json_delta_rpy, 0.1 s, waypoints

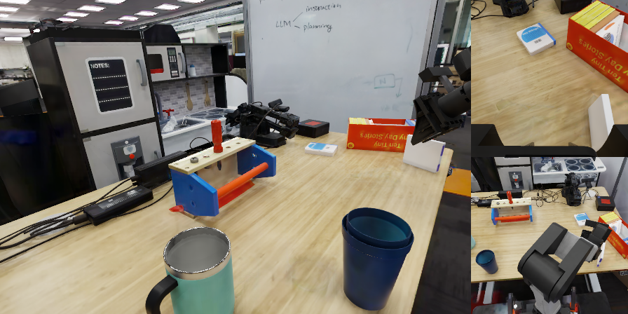R 282 -231 110, 71 -27 -66, -39 -92 -5, 42. Camera 238 587 342, 61 -71 -36, -77 -64 -5

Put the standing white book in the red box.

{"arm": {"position": {"x": -15.0, "y": -38.9, "z": 18.3}, "rotation": {"roll": -2.5, "pitch": -0.4, "yaw": -1.0}, "grip": 0.56}}
